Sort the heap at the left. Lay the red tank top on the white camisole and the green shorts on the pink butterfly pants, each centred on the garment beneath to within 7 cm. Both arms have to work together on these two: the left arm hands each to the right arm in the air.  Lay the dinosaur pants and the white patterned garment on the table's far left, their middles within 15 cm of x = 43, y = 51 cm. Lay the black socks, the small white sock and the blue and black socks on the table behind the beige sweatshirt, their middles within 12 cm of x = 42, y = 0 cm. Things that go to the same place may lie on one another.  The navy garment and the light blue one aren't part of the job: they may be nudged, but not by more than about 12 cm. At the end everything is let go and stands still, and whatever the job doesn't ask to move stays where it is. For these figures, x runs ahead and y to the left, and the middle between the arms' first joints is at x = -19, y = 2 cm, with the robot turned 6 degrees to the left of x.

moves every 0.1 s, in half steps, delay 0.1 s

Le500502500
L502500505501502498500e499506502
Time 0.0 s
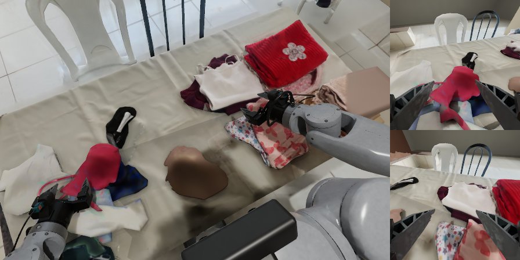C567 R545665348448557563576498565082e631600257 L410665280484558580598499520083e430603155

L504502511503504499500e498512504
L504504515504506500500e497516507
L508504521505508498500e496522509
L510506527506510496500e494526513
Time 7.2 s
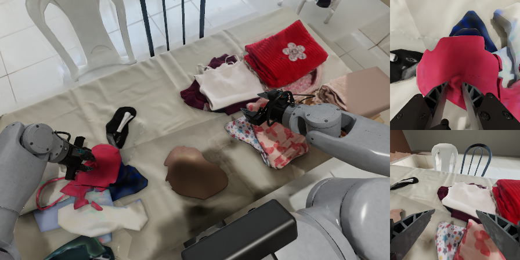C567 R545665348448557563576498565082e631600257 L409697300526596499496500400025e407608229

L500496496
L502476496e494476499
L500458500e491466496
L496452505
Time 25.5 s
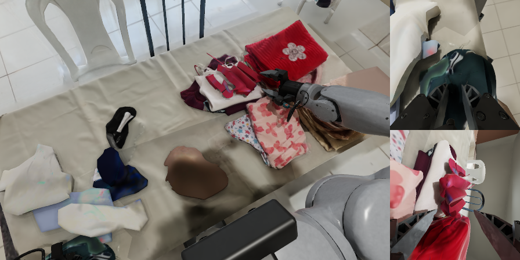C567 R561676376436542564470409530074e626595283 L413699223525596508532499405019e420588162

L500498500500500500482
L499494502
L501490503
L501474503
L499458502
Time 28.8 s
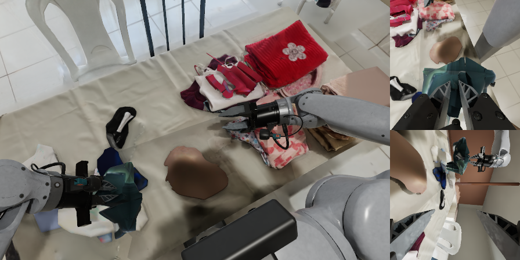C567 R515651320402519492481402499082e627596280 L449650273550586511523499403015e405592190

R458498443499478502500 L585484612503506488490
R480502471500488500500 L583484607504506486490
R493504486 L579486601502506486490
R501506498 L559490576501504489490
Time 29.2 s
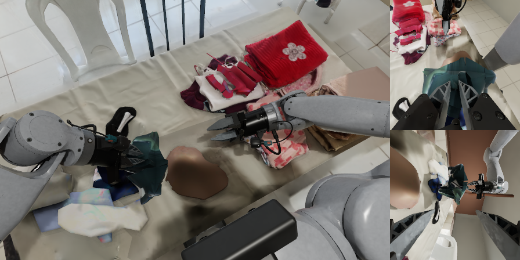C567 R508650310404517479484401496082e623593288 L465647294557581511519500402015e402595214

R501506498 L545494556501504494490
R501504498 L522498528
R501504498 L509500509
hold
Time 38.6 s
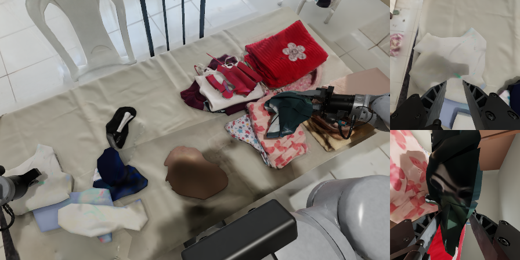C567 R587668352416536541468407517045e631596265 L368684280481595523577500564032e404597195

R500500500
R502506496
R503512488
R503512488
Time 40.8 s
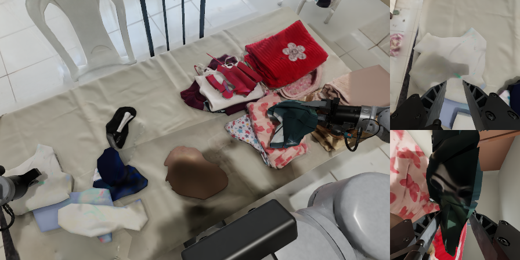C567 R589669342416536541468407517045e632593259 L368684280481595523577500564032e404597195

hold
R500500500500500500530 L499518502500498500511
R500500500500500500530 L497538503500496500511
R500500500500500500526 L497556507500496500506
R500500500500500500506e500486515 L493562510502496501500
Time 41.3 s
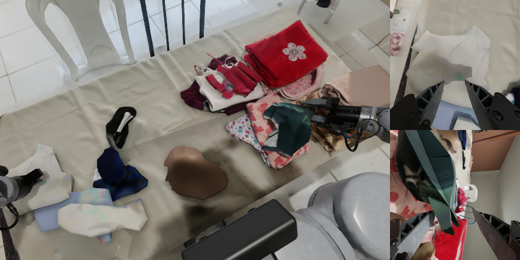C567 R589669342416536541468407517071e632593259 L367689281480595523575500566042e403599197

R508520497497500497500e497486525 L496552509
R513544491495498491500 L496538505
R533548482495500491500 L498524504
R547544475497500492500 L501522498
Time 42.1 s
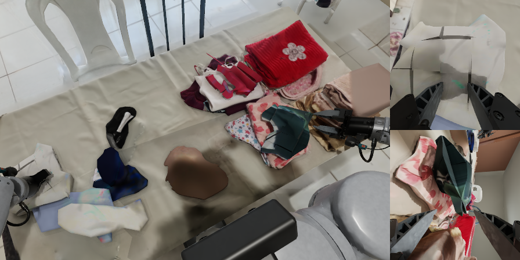C567 R605676334418541540463409519074e632591263 L365698283478595524574500567042e403602202

R535426486 L508508497
R516438494 L508508497
R503464499 L508508497
R503486499e499484502 L508508497
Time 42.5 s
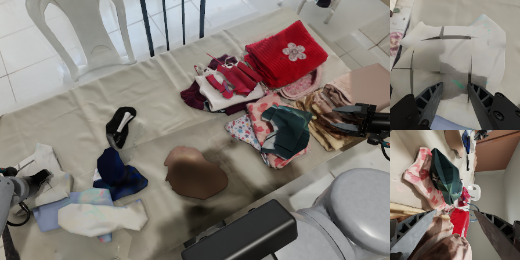C567 R611664332419542540463409520074e632585257 L365698283478595524574500567042e403602202

Re498490510 L508508497
L508508497
R497498503 L508508497
R497498503 L508508497
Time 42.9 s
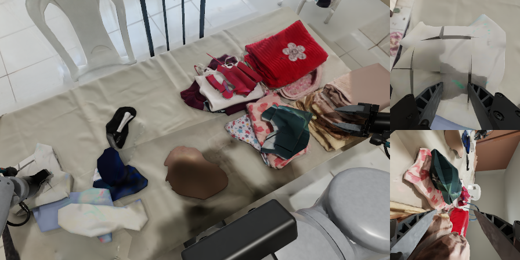C567 R611663332419543541462410520074e632583257 L365698283478595524574500567042e403602202

R497498503 L508508497
L508508497
L508508497
L508508497
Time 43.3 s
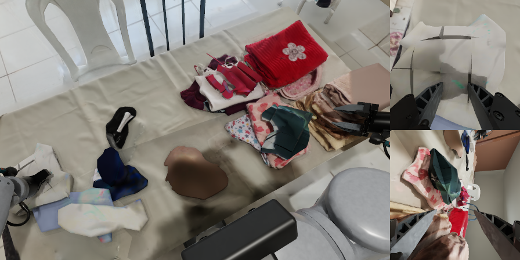C567 R611663332419542541463409520074e632583257 L365698283478595524574500567042e403602202

L508508497
L508508497
L508508497
L508506497498500499460
L508504497498500499460
L506504496496502498465
L506504496499502497466
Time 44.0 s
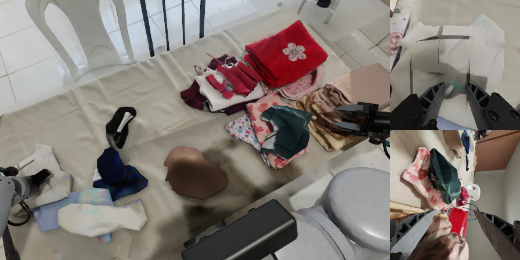C567 R611663332419542541463409520074e632583257 L366698283478595524574500567035e403602202

L504504495499500497466
L504502495
L504498495
L503494497
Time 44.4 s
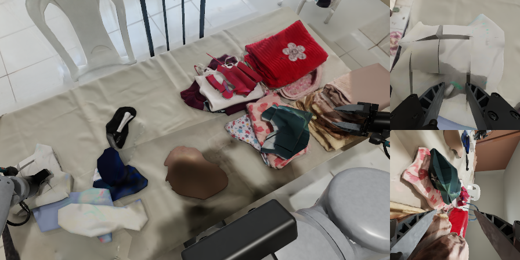C567 R611663332419542541463409520074e632583257 L366698283479595523574500567035e403602202

L503476497
L502458501
L497450505
L497450507
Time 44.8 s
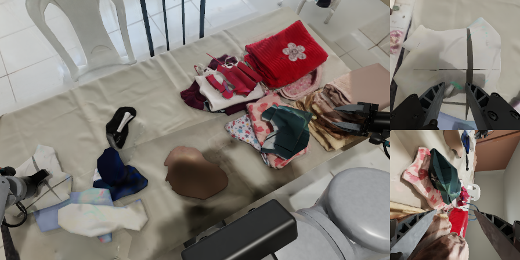C567 R611663332419542541463409520074e632583257 L367694282480596522574500567035e403601200

L497468505
L497484507
L498492504
L498494504
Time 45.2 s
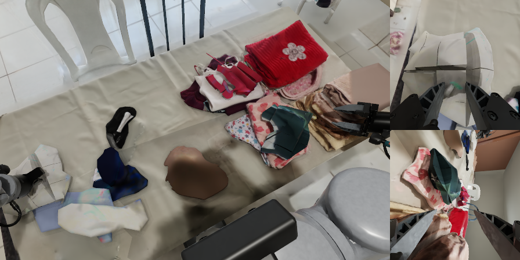C567 R611663332419542541463409520074e632583257 L367690282480595522574500567034e403599199

L498494504
L498494504
L498494504
L498496504
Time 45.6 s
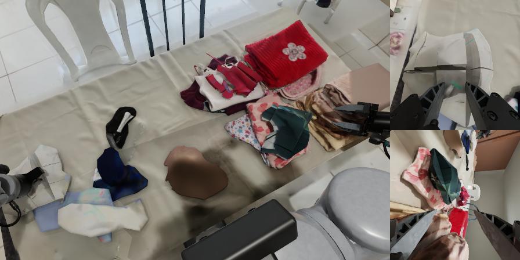C567 R611663332419542541463409520074e632583257 L366689282480595523574500567034e403599199

hold
hold
hold
hold
L498476510502506501490
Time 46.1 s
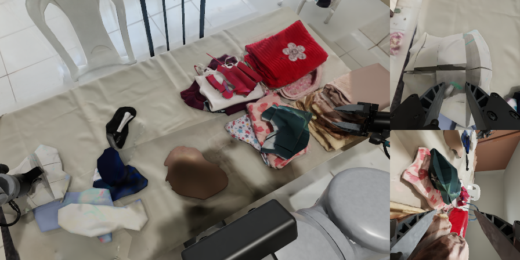C567 R611663332419542541463409520074e632583257 L366689282480595523574500567034e403599199

L494452522505512504490
L483422552510524507490
L480406572511532505490
L468428607515534507490
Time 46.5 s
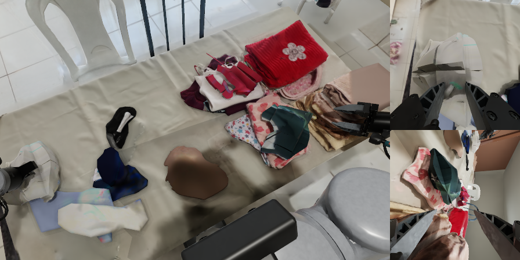C567 R611663332419542541463409520074e632583257 L365678289481594529583500556034e403598201

L463462628515534507490
L466504630511532505490
L466526625511528505490
L474554594505520504490e529512628
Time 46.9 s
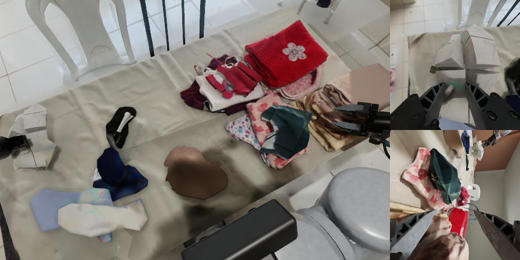C567 R611663332419542541463409520074e632583257 L358672313486589543594499534033e403599219

L481572564501512503490e540524618
L485580533498506504490
L491582515
L495574506
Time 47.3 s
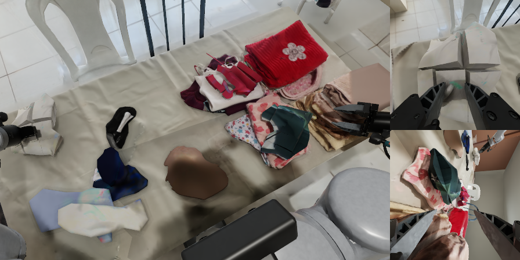C567 R611663332419542541463409520074e632583257 L354685326488588546597499526033e411605241

L500562504500498504490
L502536501
L503516497
Le507504508
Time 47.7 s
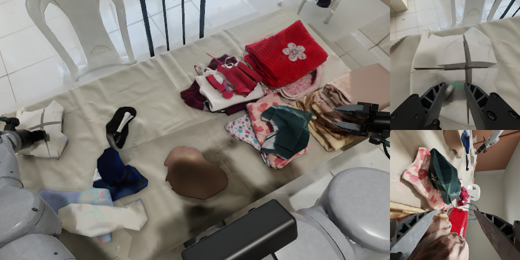C567 R611663332419542541463409520074e632583257 L354695327486588546596501527033e419612250

Le509504509
Le510506511
Le513506515
Le515504516
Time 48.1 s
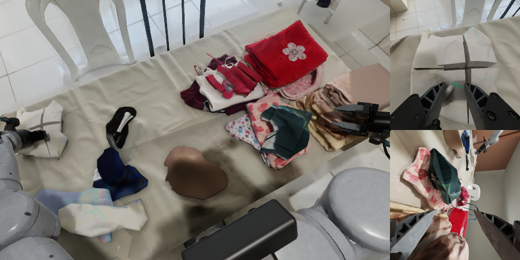C567 R611663332419542541463409520074e632583257 L354695327486588546596501526033e418612249

Le514504517
Le514504517
Le514502517
Le516502518
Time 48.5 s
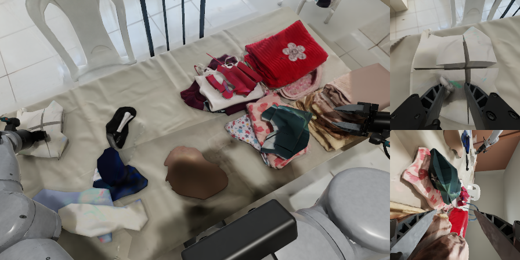C567 R611663332419542541463409520074e632583257 L354695327486588546596501527032e418612249

Le515502520
Le515500520
Le515500520
Le515500520
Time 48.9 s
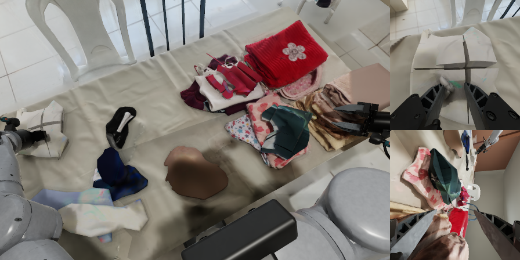C567 R611663332419542541463409520074e632583257 L354695326486588546596501527032e418613249

Le515498520
Le515498520
Le515498520
Le515496520
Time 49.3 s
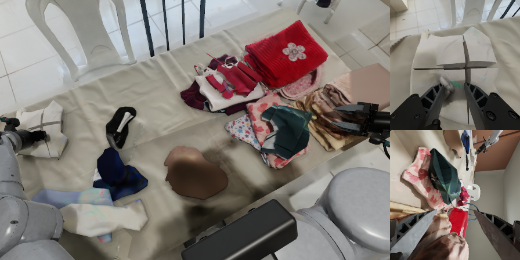C567 R611663332419542541463409520074e632583257 L354695326486588546596501527032e418613249

Le515496520
Le513496519
Le513496519
Le512494521
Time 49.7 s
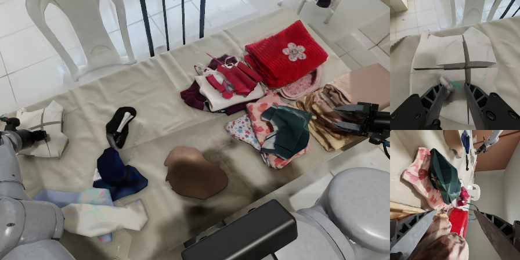C567 R611663332419542541463409520074e632583257 L354695327486588546596501526032e418613249

Le512494521
Le512494521
Le512492521
Le510492520
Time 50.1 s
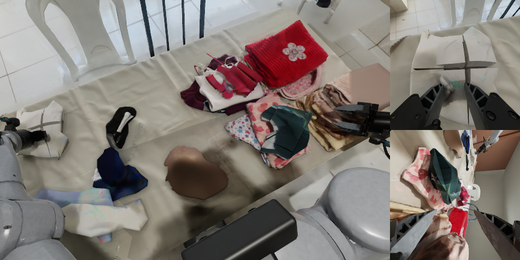C567 R611663332419542541463409520074e632583257 L354695327486588546596501527032e418614249

Le510492520
Le510492520
Le510492520
Le510492520
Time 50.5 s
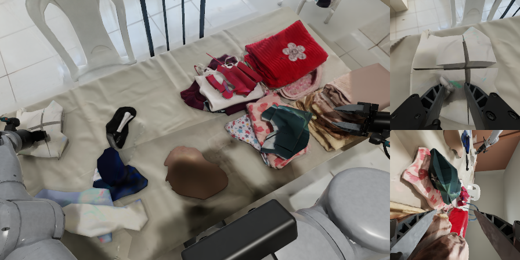C567 R611663332419542541463409520074e632583257 L354695327486588546596501527032e418614249

Le510490520
Le510490520
Le510490520
Le510490520
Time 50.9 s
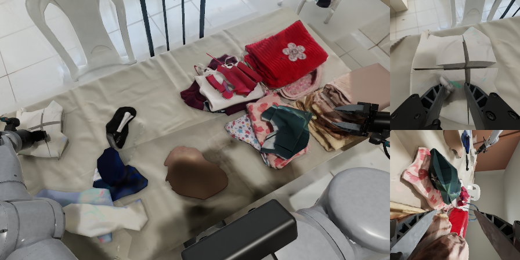C567 R611663332419542541463409520074e632583257 L354695327486588546596501527032e419614249

Le510490520
Le509488519
Le509488519
Le509488519
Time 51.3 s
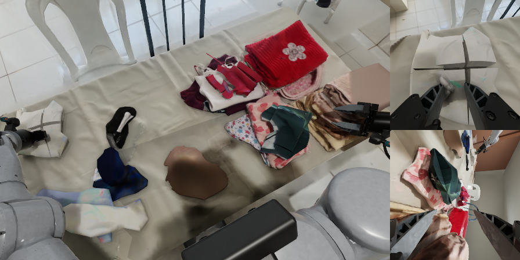C567 R611663332419542541463409520074e632583257 L354695327486588546596501527032e419614249

Le509488519
Le509488519
Le509488519
Le509488519
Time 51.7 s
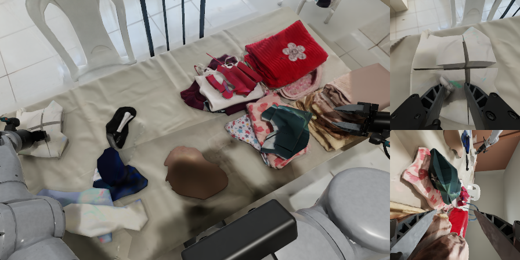C567 R611663332419542541463409520074e632583257 L354695326486588546596501527032e419614249

Le509488519
Le509488519
Le509486519
Le507486519
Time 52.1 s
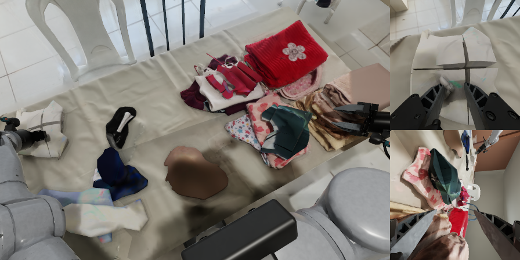C567 R611663332419542541463409520074e632583257 L354695326486588546596501527032e419614249

Le507486519
Le507486519
Le507486519
Le507486519
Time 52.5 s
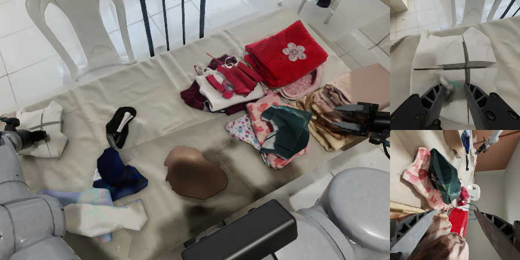C567 R611663332419542541463409520074e632583257 L354695326486588546596501527032e419614249

Le507486519
Le507486519
Le507486519
Le507486519
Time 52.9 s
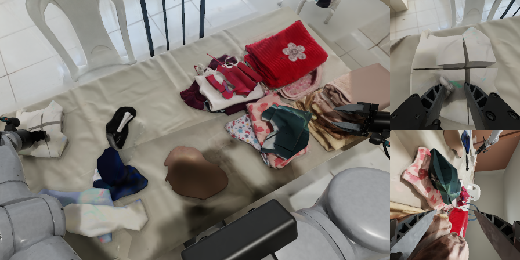C567 R611663332419542541463409520074e632583257 L354695326486588546596501527032e419615249

Le507484519
Le507484519
Le505484518
hold
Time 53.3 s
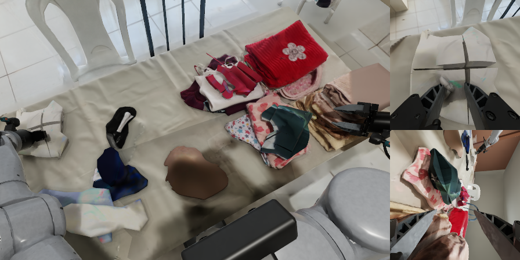C567 R611663332419542541463409520074e632583257 L354695327486588546596501527032e419615249

L498500499500500500521
L498500499500500500521
L499496502500500500517
L499496502
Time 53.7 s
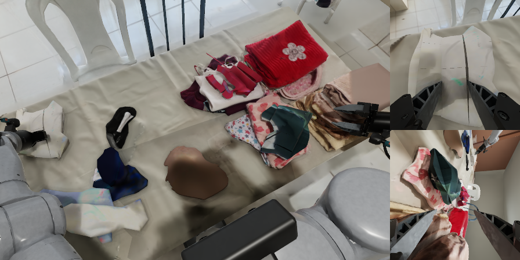C567 R611663332419542541463409520074e632583257 L354695326486588546596501527050e419614250

hold
hold
hold
L505480489
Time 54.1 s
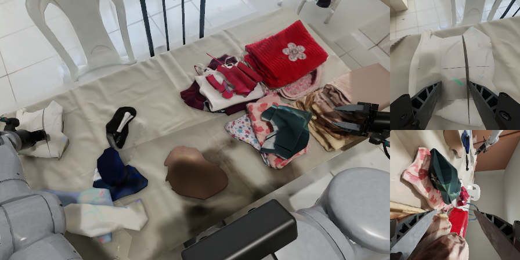C567 R611663332419542541463409520074e632583257 L354695326486588546596501527051e419615248

L508458477
L523434447498516504500e455550364
L537424429497530505500
L555442420492546507500
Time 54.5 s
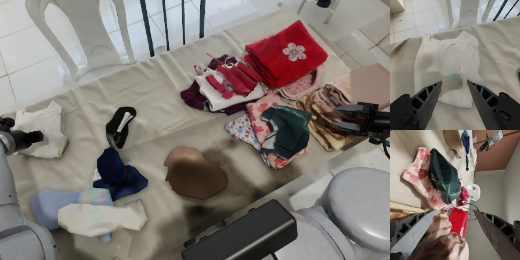C567 R611663332419542541463409520074e632583257 L359685321490588546598501520051e413621232

L567462417490556508500
L573474415489560510500
L570476416489560510500
L570484416487562509500
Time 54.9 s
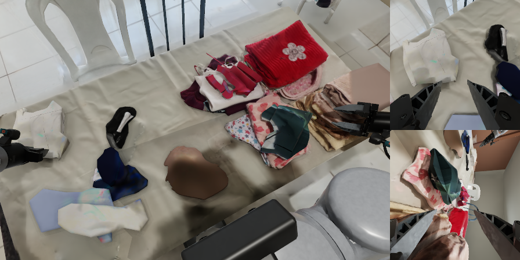C567 R611663332419542541463409520074e632583257 L373676306504590543598505480051e407616210

L568488415488562508500
L568496415490560508500
L566502414490560508500
L570512411488560508500
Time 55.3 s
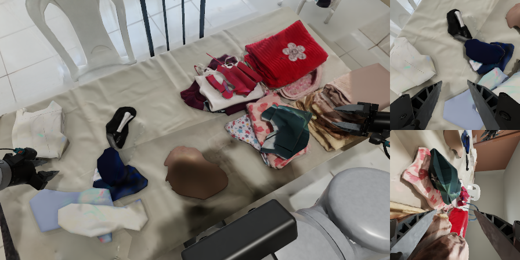C567 R611663332419542541463409520074e632583257 L388674290516593532579508439051e405608197

L568516410488560508500
L568522410488562508500
L566524409488562508500
L565524413489558506500
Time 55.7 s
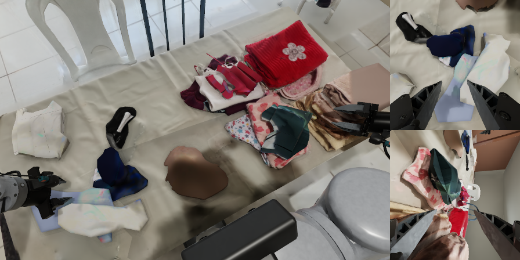C567 R611663332419542541463409520074e632583257 L403677273521596517544506410051e406601188

L561524416489554506500
L546518435491540505500
L533514453495528502500
L513506477497514501500
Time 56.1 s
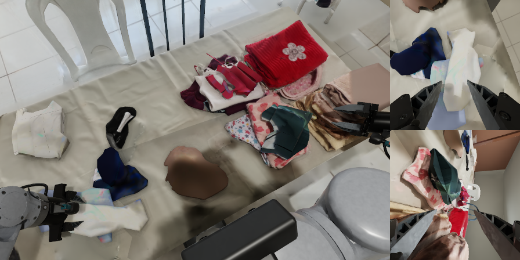C567 R611663332419542541463409520074e632583257 L414680259521598503511501401051e407595183

L502504490
hold
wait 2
L506528496500498500509
L514554493500496500509
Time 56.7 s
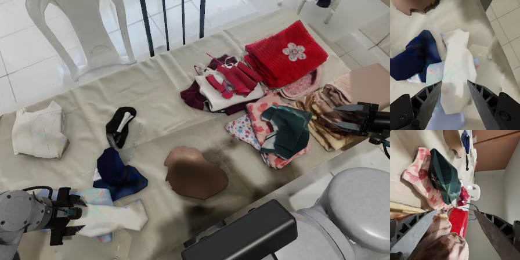C567 R611663332419542541463409520074e632583257 L415682257521598502508501400053e407595183

L521568492498496499506
L520568494
L514550498
L508532497
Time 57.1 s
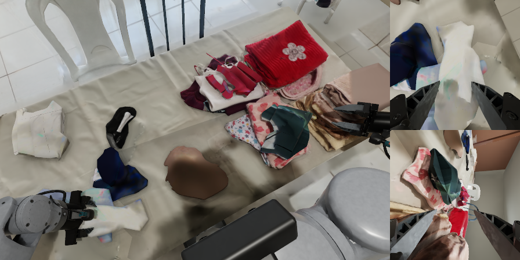C567 R611663332419542541463409520074e632583257 L418693256521598503509501400060e407598184

L501516498
L502508496
L502506496
L502506496
